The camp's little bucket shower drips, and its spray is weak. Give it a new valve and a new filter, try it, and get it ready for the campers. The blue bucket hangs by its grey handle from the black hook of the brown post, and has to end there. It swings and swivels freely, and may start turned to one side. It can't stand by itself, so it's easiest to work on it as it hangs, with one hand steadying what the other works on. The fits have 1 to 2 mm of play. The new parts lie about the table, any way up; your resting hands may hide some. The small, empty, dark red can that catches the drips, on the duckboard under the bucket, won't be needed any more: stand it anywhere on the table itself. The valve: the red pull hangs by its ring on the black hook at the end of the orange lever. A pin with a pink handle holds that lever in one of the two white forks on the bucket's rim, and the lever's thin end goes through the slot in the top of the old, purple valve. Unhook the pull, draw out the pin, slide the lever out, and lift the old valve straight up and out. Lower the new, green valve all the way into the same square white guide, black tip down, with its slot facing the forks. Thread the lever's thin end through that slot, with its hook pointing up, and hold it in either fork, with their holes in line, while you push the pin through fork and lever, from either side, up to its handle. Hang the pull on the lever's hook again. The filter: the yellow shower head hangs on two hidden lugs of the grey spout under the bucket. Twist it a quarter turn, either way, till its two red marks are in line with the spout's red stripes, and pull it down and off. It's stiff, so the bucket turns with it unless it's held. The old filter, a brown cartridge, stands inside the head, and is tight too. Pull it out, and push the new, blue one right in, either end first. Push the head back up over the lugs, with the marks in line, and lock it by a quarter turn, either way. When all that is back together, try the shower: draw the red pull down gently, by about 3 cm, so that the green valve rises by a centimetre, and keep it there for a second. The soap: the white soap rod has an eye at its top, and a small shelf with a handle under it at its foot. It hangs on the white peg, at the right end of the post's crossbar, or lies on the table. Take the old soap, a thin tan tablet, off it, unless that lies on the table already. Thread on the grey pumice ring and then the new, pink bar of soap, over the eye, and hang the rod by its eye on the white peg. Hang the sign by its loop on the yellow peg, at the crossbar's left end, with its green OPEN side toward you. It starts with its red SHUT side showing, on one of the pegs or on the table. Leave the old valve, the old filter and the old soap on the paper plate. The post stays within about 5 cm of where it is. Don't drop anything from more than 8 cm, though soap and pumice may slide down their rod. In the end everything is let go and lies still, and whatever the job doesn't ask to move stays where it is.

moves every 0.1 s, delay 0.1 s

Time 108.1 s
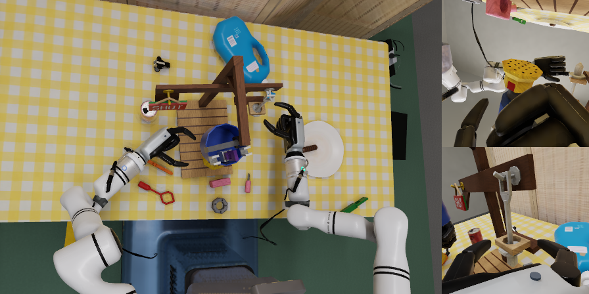C575 R593715292419501559558518580060e643662213 L533722264596489474528517595071e481661210

R494516495502504502500
R497513497502504501500
R498510498502503501500
R497507498502502501500
R498507499502502501500
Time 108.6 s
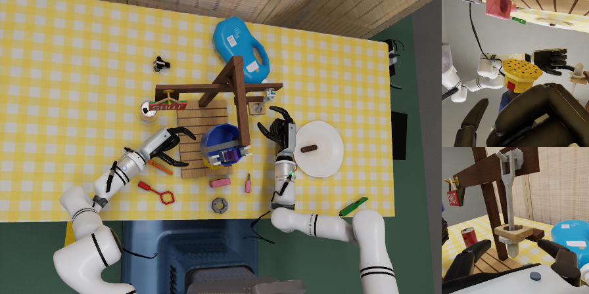C575 R591721291423497563562516577060e636671211 L533722264596489474528517595071e481661210

R498507499502503501500
R498507498
R498505498501502501500
R499502500
Re496499502
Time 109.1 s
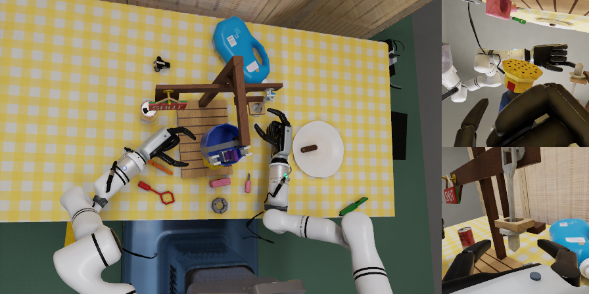C575 R590724290425495566565516574060e632676209 L533722264596489474528517595071e481661210

hold
hold
hold
hold
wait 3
R495502504500500500477
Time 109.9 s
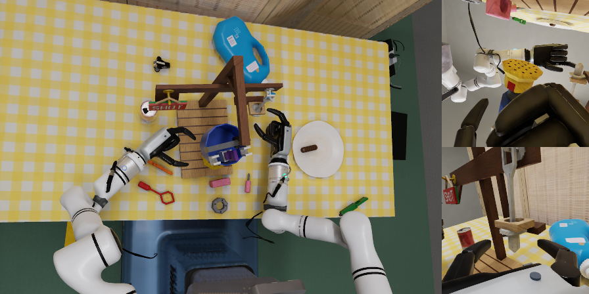C575 R590724290426494566565515574060e630676209 L533722264596489474528517595071e481661210

R491503508500500500477
R488504508500500500490
R493503504
R494503503
R494503504
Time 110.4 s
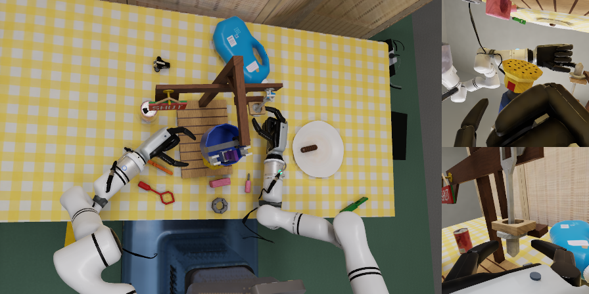C575 R587725293426494567566515574042e627676209 L533722264596489474528517595071e481661210

R493503504
R493503504
R493503504e490497503
R494502503e490497503
R496502501
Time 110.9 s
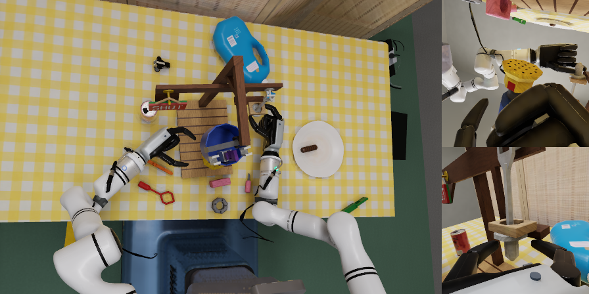C575 R584726296426494567566515574042e623676210 L533722264596489474528517595071e481661210

R498501500
R498501499
R498501499
R498501499
R498501499
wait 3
